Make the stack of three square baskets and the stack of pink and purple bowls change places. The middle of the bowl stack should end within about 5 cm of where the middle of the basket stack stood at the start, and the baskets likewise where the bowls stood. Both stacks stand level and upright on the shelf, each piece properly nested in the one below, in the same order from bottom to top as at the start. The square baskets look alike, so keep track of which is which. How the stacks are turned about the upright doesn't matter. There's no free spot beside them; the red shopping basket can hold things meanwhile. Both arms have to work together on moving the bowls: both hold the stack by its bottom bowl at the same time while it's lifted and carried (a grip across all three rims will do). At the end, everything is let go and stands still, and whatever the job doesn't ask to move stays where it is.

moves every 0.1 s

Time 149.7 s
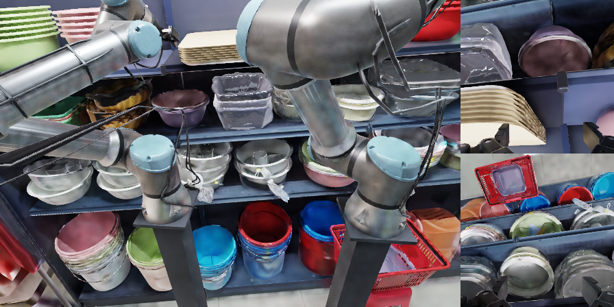C533 R616542466506588547401501512088 L435540492509554584401500511088

R493503502500500501484 L497499498499501500484
R486506504501499501484 L494498497497501500484
R469513510502499503484 L488498494495503500484
R455519514502498504490 L482497491492504500490
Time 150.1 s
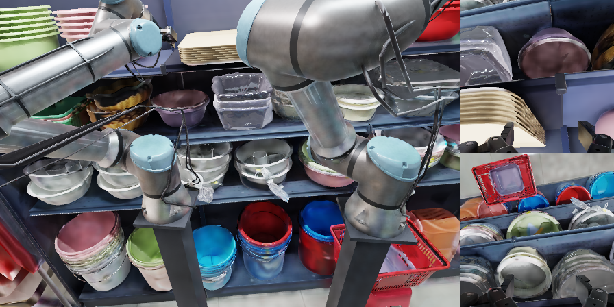C533 R612544467505588547401500511073 L434540491510556582401500512075

R436527519504498505500 L476502488491507502493
R422533523504498507500 L472506486490510503500
R411537525505499508500 L470514486492513506500
R404540526506499510500 L470520486493516508500
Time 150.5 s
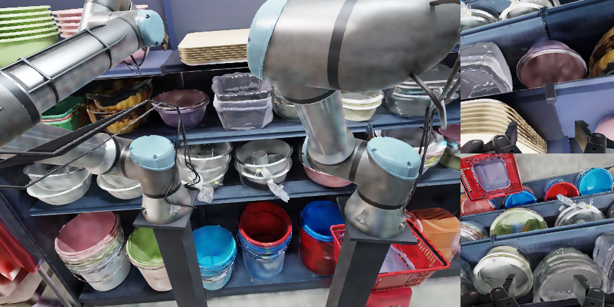C533 R595551472500586550401494510071 L428542488514563576402499519072

R400542526506500511500 L472529488496518511500
R398543525506501512500 L473536489498520513500
R398544525506502514500 L475545492501522516500
R397544524507503515500 L477552493503524518500
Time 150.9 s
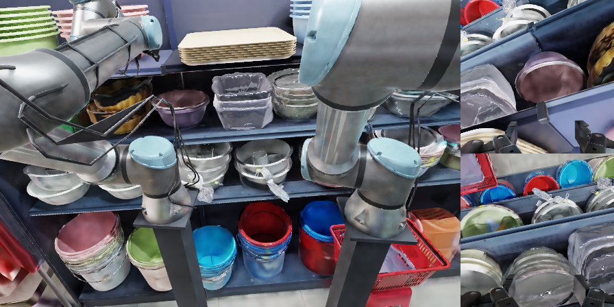C533 R572561479492583555402484510071 L421550485519567572407489535072

R397544524507504516500 L479557495505525520500
R397544523506505517500 L480560497507526521500
R396544523506506518500 L482562499508527522500
R396544523505506519500 L483562501508527523500
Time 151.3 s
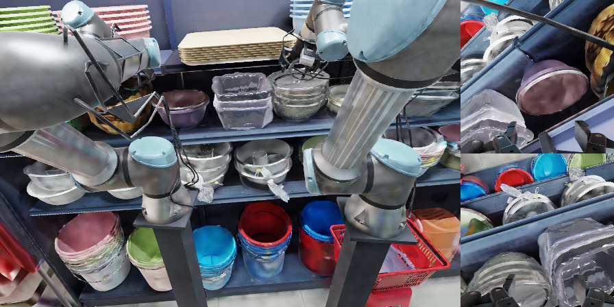C533 R547571485483578560405470512072 L417564485523567571420472553072

R396544523505507521500 L484561503509527523500
R397544523504508522500 L485560505509527524500
R397544524504509524500 L485558509511527524500
R397543525503510525500 L485556512512527524500
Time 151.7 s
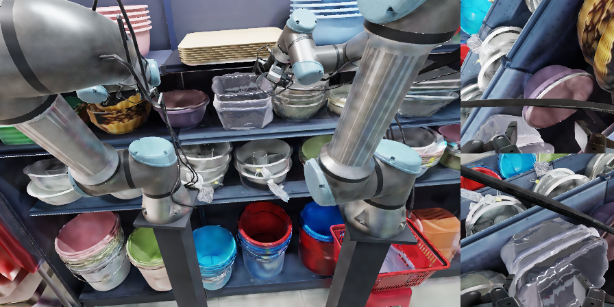C533 R523581492474572564413453517072 L413578486526566570441453566072

R397543526502511527500 L486553516514527525500
R397541527501512528500 L486551519516527525500
R398540529500512529500 L487548524518527525500
R400539529499512530500 L487546527521527524500
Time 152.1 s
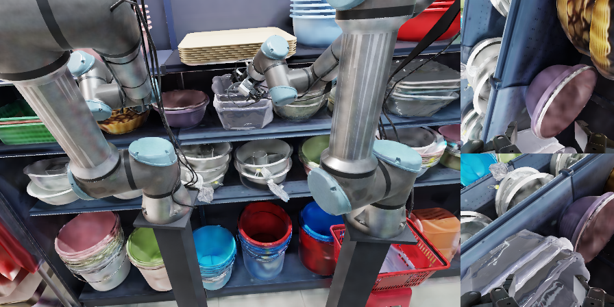C533 R498591498465564568428435524072 L410591491529563572468435569072

R403537530498512531500 L488543531523525523500
R406536530497512531500 L489541533524524522500
R412534531496511530500 L491537535525522521500
R416532531496510528500 L493535536525520520500
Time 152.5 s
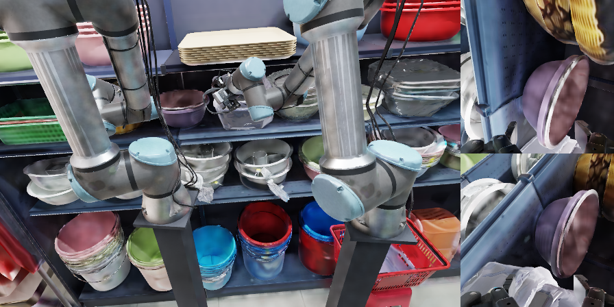C533 R476599506456556571449420532072 L407600499533554577495419559072

R425530530496509525500 L495531537524518517500
R432528530496507522500 L497529537522515515500
R445524527497505517500 L500525534517511512500
R455522526497504513500 L503521531513508509500
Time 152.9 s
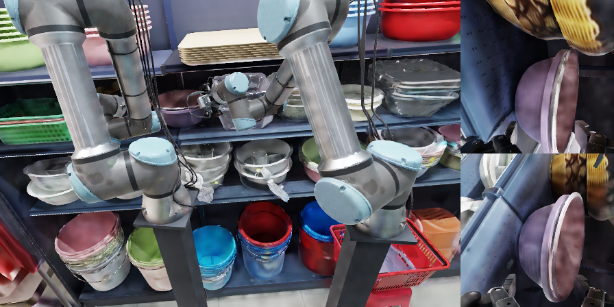C533 R459606513451549572467413537072 L406607508537544582512411543072

R470515519498503509500 L503515523508505506500
R481510512499502505500 L503509515505503503500
R490506507 L502505509503502501500
R495503503 L501502505
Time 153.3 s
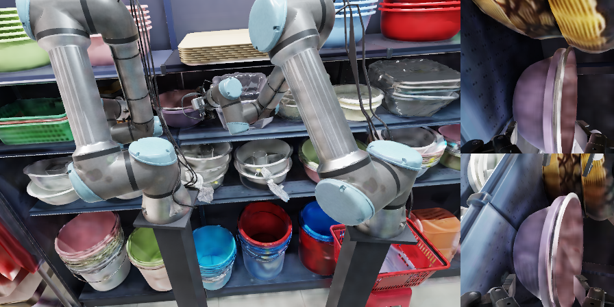C533 R454609517450547572473412539072 L407610512539541583517409538072

R498502502 L501501502
hold
hold
hold
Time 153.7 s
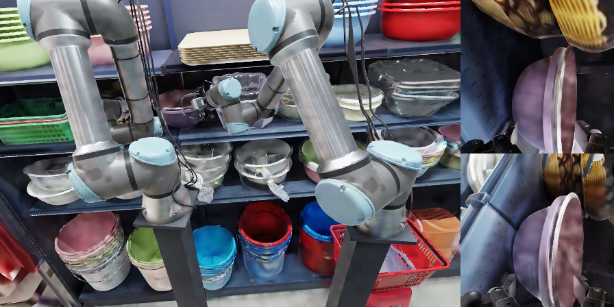C533 R454609517450547572473412539072 L407610512539541583517409537072

hold
R494507511 L505504509
R489513522 L510507518
R483520533 L516512528
R479525540 L520516536
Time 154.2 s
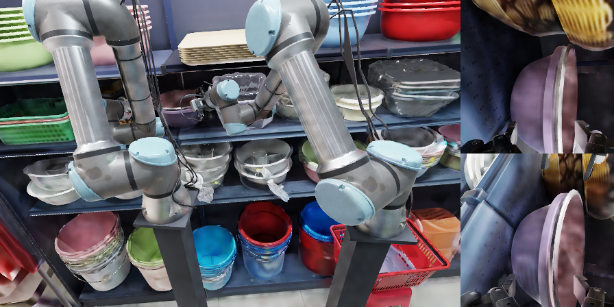C533 R451612521450547573473412538072 L409612516539541583517409537072

R479525539 L521517539500500501500
R480524536 L521518539
R485517526 L518516534
R490512517 L516514529
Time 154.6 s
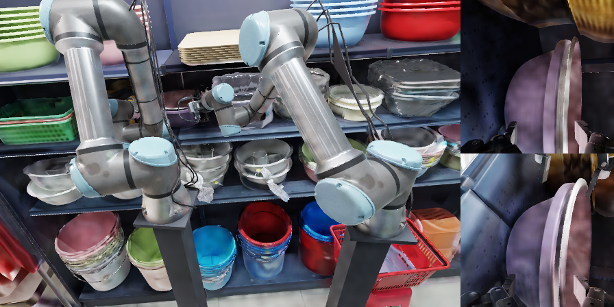C533 R446617530450547573473412538072 L414616525539541583517409537072

R495506509500499500460 L511510521500500500460
R497503505500499500460 L507506513500500500460
R499502502500499500460 L504503508500500500460
L502502504
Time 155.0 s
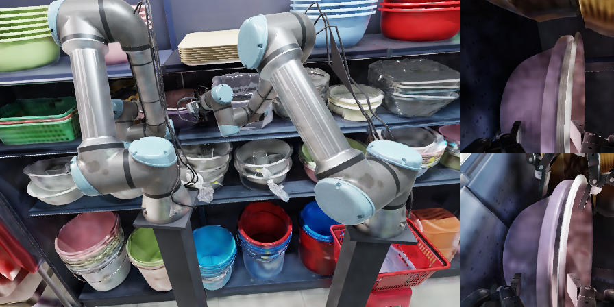C533 R445617532449546573473411538055 L416617528539540583518409536059

R500502500499500500460 L501501502500500500460
R501503500499500500460 L500502501499500500460
R501498497499500500460 L500497499499500500460
R501493495499501500460 L500492497499500500460
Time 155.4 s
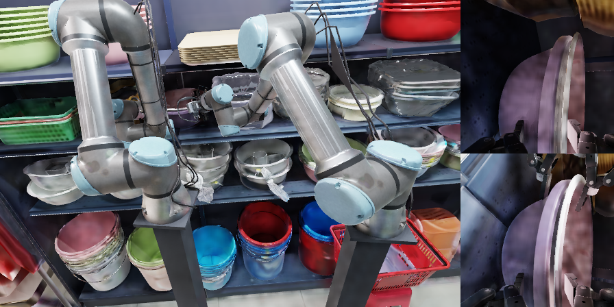C533 R445617532449546573473411538052 L416617529539540583518408536056

R500487488 L500486490
R500482481499502500490 L499481483500501500490
R500481478 L499481481500502500490
R500483477500502500490 L499483480500502500460
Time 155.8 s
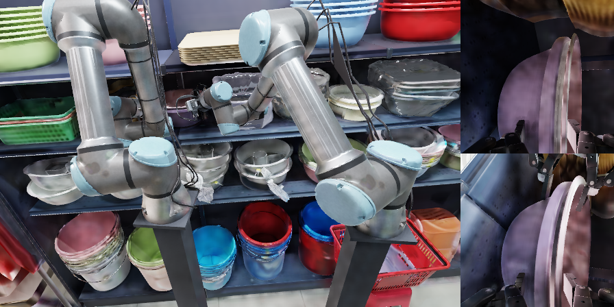C533 R445614528450547573474412539050 L416614526540541582518409537054

R500488483 L500488485500502500460
R500492488 L500492489500501500460
R500495493 L500495494
R500497496 L500497496
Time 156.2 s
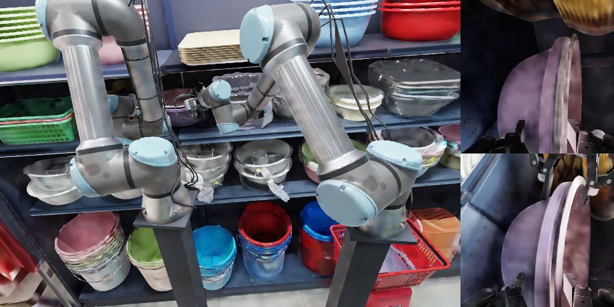C533 R445612525451547573474412539050 L416612523541541582518409537054

R500498498 L500498498
R500498499
hold
hold
R500497492500501500490 L499497493500501500490
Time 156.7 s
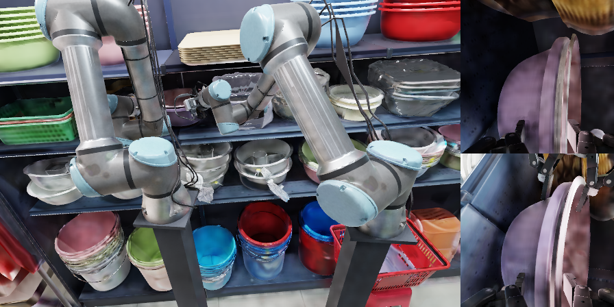C533 R445612524451547573474412539050 L416611523541541582518409536054

R500494485 L499494486
R499491470500504500490 L499491473500504500490
R499487457500505500490 L499487462500505500490
R499484440500508500490 L499484447500507500490
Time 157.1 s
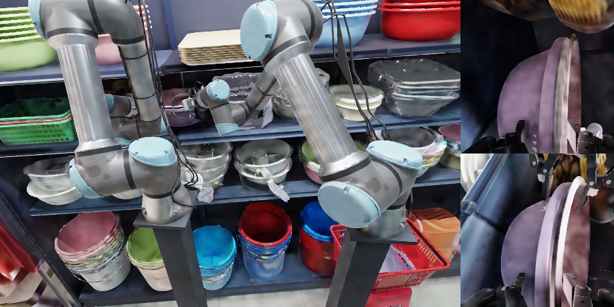C533 R445610518453547575475412540050 L415609517543541581519409536054

R499481426500509500490 L499481434500509500490
R500477414500511500490 L500477425500511500490
R500474406500513500490 L501474418500513500490
R502473409500513500490 L502472422500513500490
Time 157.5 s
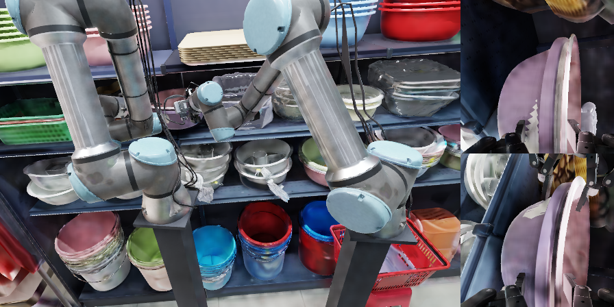C533 R445604499459547578479412542050 L415604500549541577523409534053

R503472415500513500490 L504471427500513500490
R505472425500513500490 L507472437500513499490
R507473433500512500490 L509472444500512499490
R511473439500512500490 L514473450500512499490
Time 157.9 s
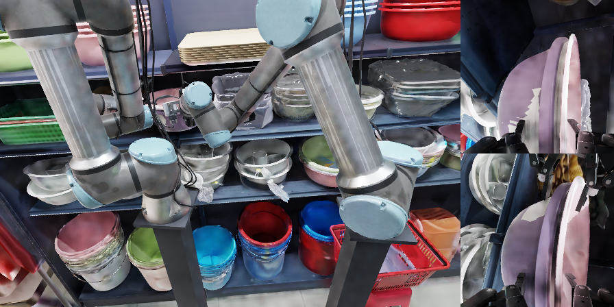C533 R445598480468547582483412544049 L416597484557541571526409532053

R515473443500512500490 L517473454500512499490
R526473441501512500490 L529472453500512499490
R536472438501513500490 L540471451501513499490
R551472434501515500490 L556471448500515500490
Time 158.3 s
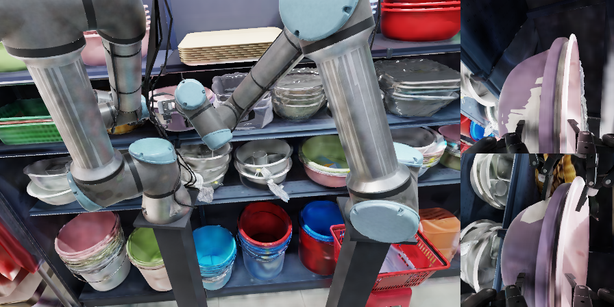C533 R451591465476547585488412546049 L422591473564541565529409529053

R564473432500516500490 L569472446500516500490
R572473431500518500490 L578473447500518500490
R576473431500519499490 L583473448500520500490
R568474436500519499490 L576474453500520499490
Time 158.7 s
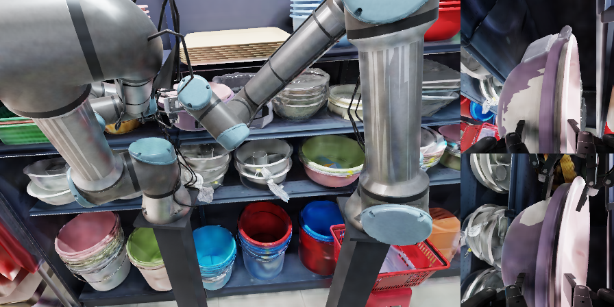C533 R467584449489547587495412547049 L439584461573541555533409524053

R559474442500519499490 L568474459500520499490
R547474450501518499490 L556475465500519499490
R538475457501517500490 L547475471500518500490
R530474463501516500490 L539474475500517500490
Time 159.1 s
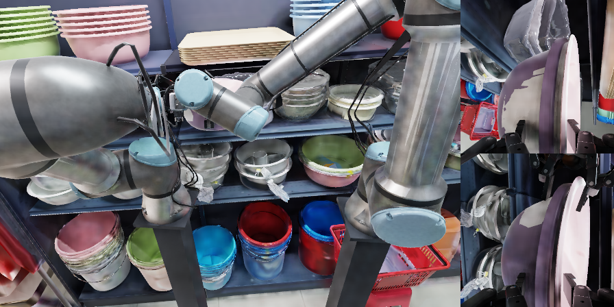C533 R479578436503548588502412547049 L454578452581541543536409519053

R524472468501516500490 L534472479500516500490
R521470471501515500490 L530470482500515500490
R518468473500515500490 L528468484500515500490
R517462475500514500490 L526463485500514500490
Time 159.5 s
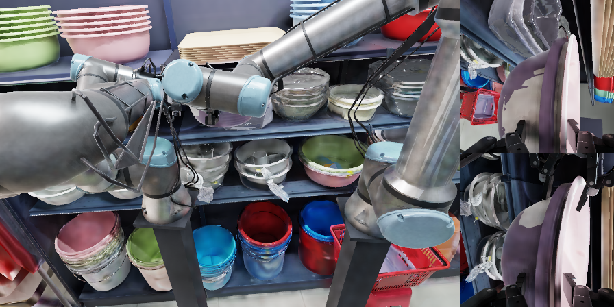C533 R485571428514547587508412547049 L461571448585541532539409514053

R516458477500514500490 L526458486500514500490
R515443480501513500490 L525443489500514500490
R515431483501513500490 L524431491500513500490
R513416493501509500490 L520416498500510500490
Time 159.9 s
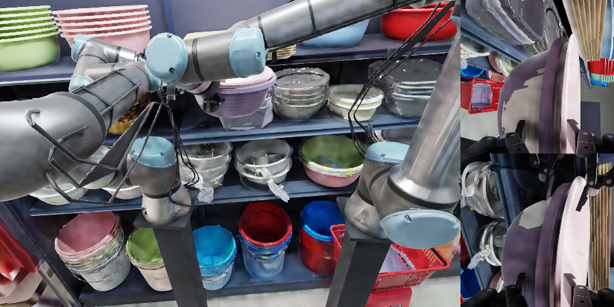C533 R488559423524547585513412545049 L467559445588541523540409509053

R512404501500506500490 L517404504500506500490
R510398515500501500490 L511399514500502500490
R508396526500498500490 L506396523500498500490
R506402539500494500490 L502403533500494500490
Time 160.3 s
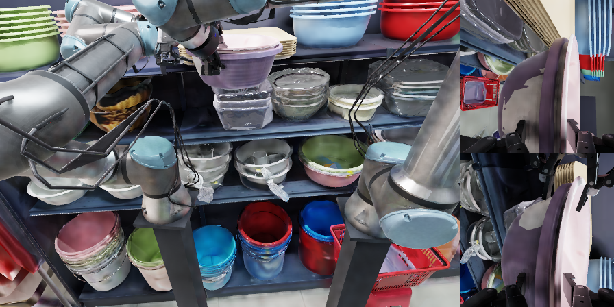C533 R491536425526547584514412545048 L470535448589541520540409508053

R505409548500492500490 L499410541500492499490
R505423557500490500490 L498423548500490499490
R504434562501490500490 L497434553500490499490
R503448569501489500490 L496448559500489500490
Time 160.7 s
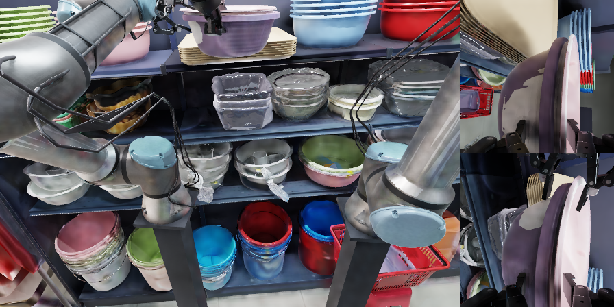C533 R492516438519548586511412547048 L470516458587541527539409511052

R503457575501489500490 L496457565500489500490
R502470586501489500490 L495470575500489500490
R502480595501489500490 L495480584500489500490
R501493602501489500490 L495494592500489500490
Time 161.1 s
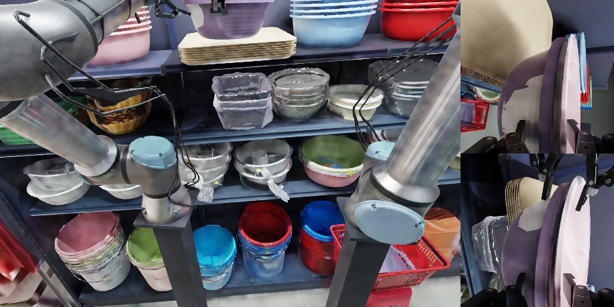C533 R492508457511548587507412547048 L468508475584541535538409515052

R500504607501490500490 L494505597500490499490
R499515601501491499490 L494515592500491499490
R498523594501492499490 L495523586500493499490
R498527577501494500490 L496527570499494500490
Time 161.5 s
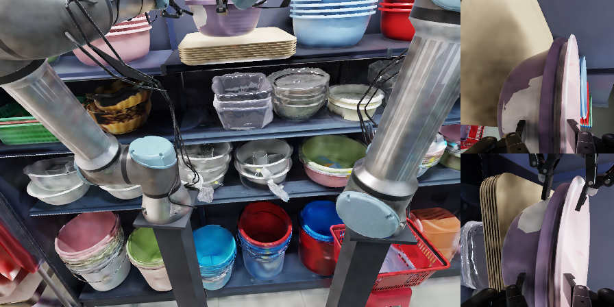C533 R492511481505547588503412547048 L467511497581541542537409518052

R499529563501495500490 L497528557499496500490
R499527546500497500490 L498527541
R499525534 L498524530
R499521522 L499520520
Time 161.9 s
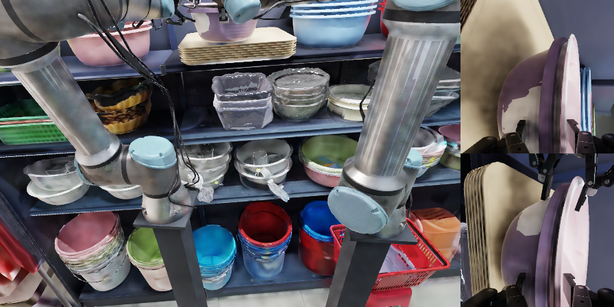C533 R492517493502547588501412547048 L466517509580541544536409519052

R499519515 L499518513
R500515510 L500514508
R500512506 L500511504
R500508504 L500508502
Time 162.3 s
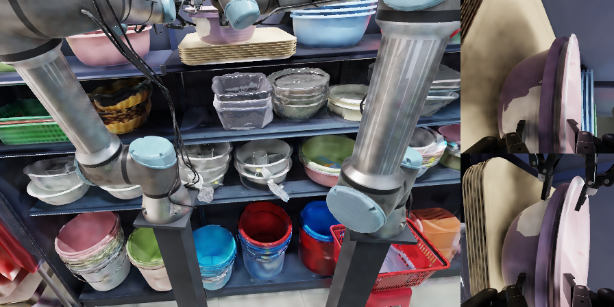C533 R492520495502547588501412547048 L466520511580541544536409519052

R500507503 L500506502
R499505503 L500505501
R499504503 L500504501
R499504502 L500504501
R500503502 L500504501
R500503502 L500504501
R500503502 L500504501
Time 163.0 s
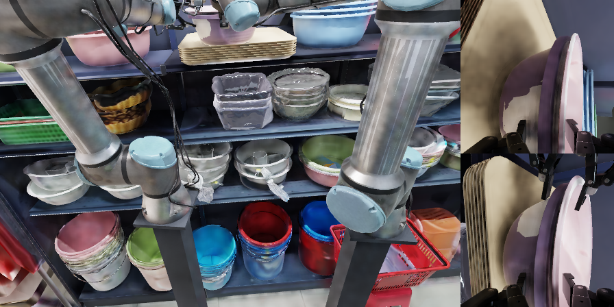C533 R492520495502547588501412547047 L466520511580541544536409519051

R500503502500500500525 L500503501500499500521
R500503502500500500525 L500503501499499500521
R499499494500500500525 L493499497499499500521
R499494486500500500525 L486496493499499500521
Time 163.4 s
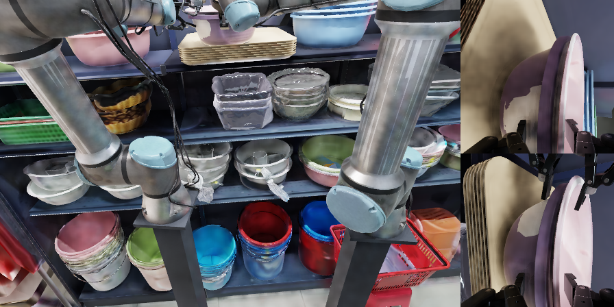C533 R492521495501547588502412547059 L466520511580541544536409519058

R501489470500499499521 L471491482499499500521
R503485455500498499505 L459485471500499500506
R513504452502494499500 L455498453498495498500
R522524453503490499500 L455513437497491496500
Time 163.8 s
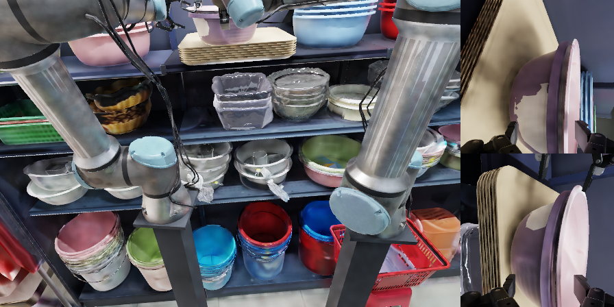C533 R493518486500546589500411546072 L457518504579541545535409521072

R532551465504486499500 L464537430496488495500
R539570476505483499500 L473557427495486495500
R543583490505482499460 L482576435496486496460
R545589499505483499460 L488589444496487497460
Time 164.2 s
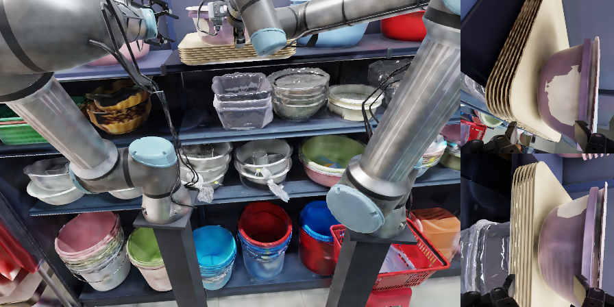C533 R501533480489543589494410543072 L450530488576539552529408527072

R545590508504484499460 L493599459497490500460
R544589514504485499490 L496606471498492502490
R543587520503487499460 L499609486497494504460
R543585524503488499460 L501611497497496506460
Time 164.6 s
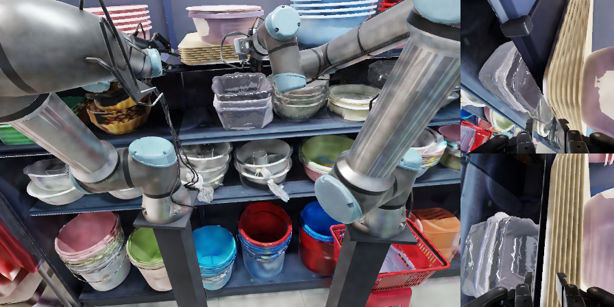C533 R512554483477541589489409539032 L448554480571541557528409531033

R543584529502489499468 L504610512495498509467
R543583532502489500468 L507609523494499510468
R543582536501489500479 L510604536492499512474
R544581539501489500494 L512600547490499513486
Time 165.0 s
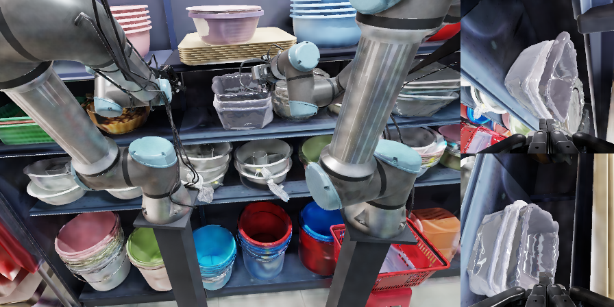C533 R522574491469539587485408536000 L450580485567549556534413536002

R547581542501489501500 L515594556490497513500
R550582544501488501500 L517590563490496512500
R551578541502489502500 L518578560494493508500
R551574538502489502500 L518567557498491504500
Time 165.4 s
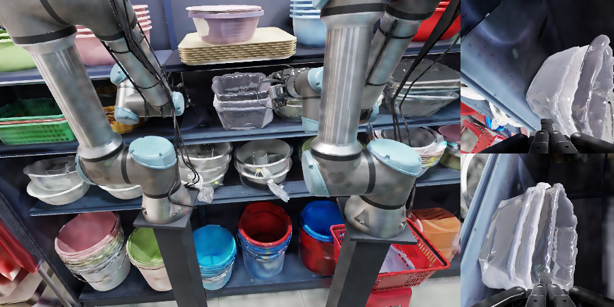C533 R533593501461538584482408534000 L453601499560560554541420544000

R547564532503490502500 L516553546503490499500
R542556526503491502500 L514541536506490496500
R537547522503493502500 L512531527509490494500
R532541520503494502500 L510525519511490492500
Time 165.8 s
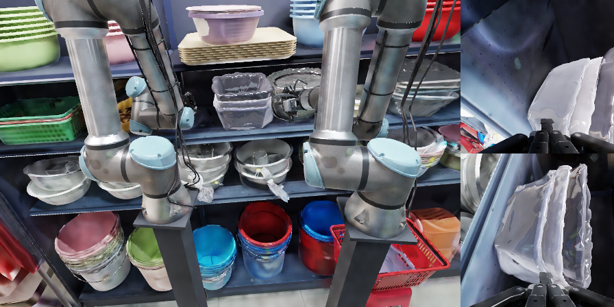C533 R543607508454536581481407530000 L457612509556556561536417543000

R527536518503494502500 L510520515512490492500
R523533518503495502500 L510516513512490492500
R518529518502496502500 L510514512512491493500
R514527518502496502500 L511512512511492493500
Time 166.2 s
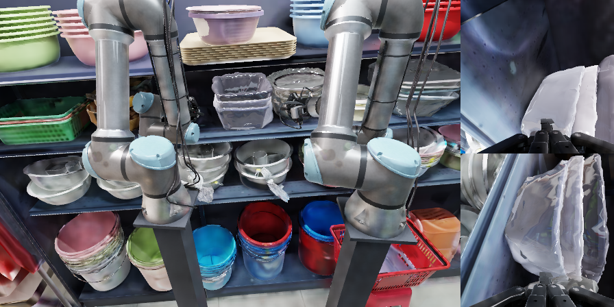C533 R549615512450533580482406527000 L459616513554546571527411537000

R508523520502497502500 L512512514509494495500
R502521522501498501500 L514512517507495496500
R500516518 L511510514505497497500
R499511513 L508507510503498498500
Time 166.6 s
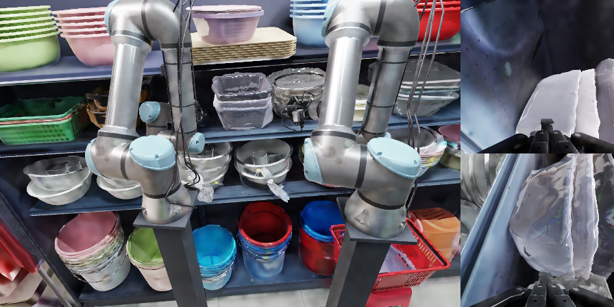C533 R550619517448531579482405526000 L462619516552539576522408532000

R499507507 L505505506
R500504504 L503503503
R500503502 L502502502
R500503501 L501501501
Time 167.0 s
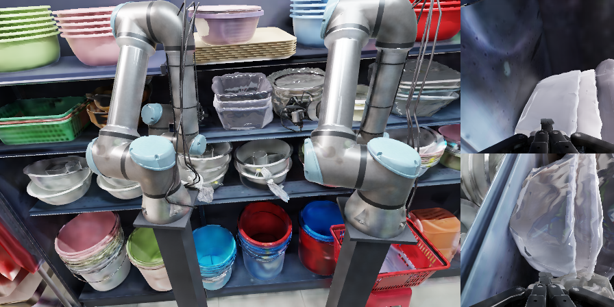C533 R549620518448531579482405526000 L462619517552538576521407531000

R500503501
R500503501
R501502501
R501502501
R495505509 L507505511
R489509518500501501500 L514509521500501500500
R482513529 L523514533500502500500
R477516538500502501500 L529518542500503500500
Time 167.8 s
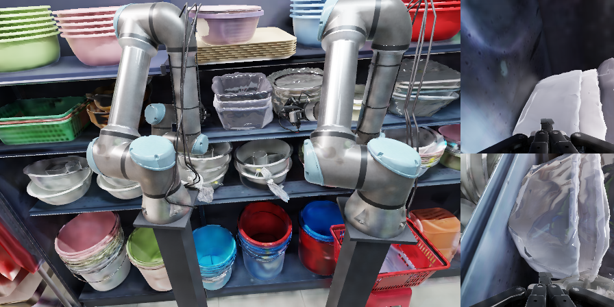C533 R547622522448531580483405526000 L465621521553538576521407531000

R476516539 L530519543500503500500
R476516538500503500500 L529518542500503500500
R477513530 L527515533
R477510523 L525511525
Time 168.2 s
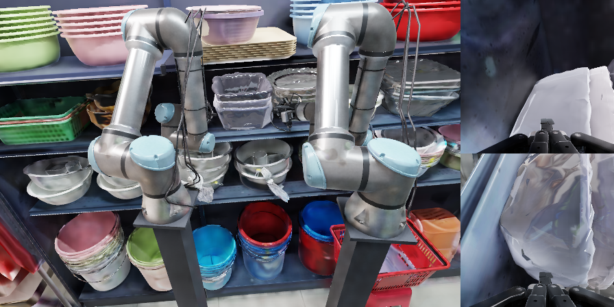C533 R541625531450531581484405526000 L472625531555537575522407530000

R479507515 L523507516
R481505509 L520505509
R486503505 L515503505
R491503502 L510502502
